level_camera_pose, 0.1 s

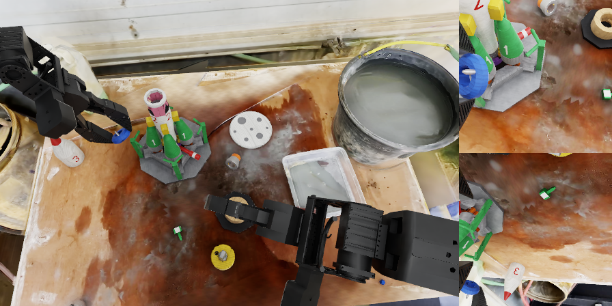R -15 555 158, -69 62 37, -67 -74 1, 63. L -249 584 338, 38 92 7, -84 37 -39, 45. Camera 761, 0 90 44, 100 0 0
R496639289431562537433426501063 L438646335538592507416537461045

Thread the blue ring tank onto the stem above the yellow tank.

R497641290428557541439421502062 L439645331543590502418540458000
